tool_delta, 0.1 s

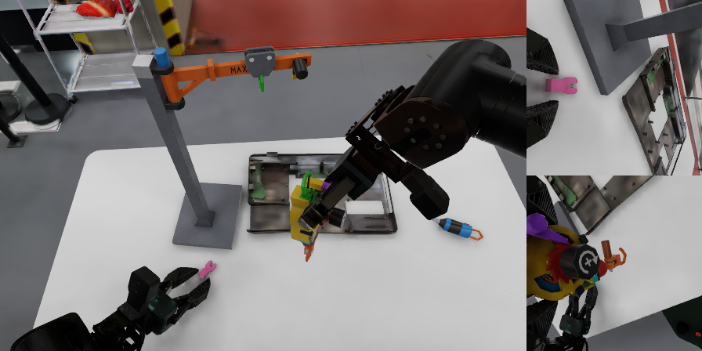R 48 588 320, -51 86 -6, -45 -33 -83, 80. L -189 831 286, 49 56 66, 81 -1 -59, 32. Camera 845, -4 82 56, 100 5 0

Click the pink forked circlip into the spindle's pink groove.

R500500500500500500458 L502498504500500501499
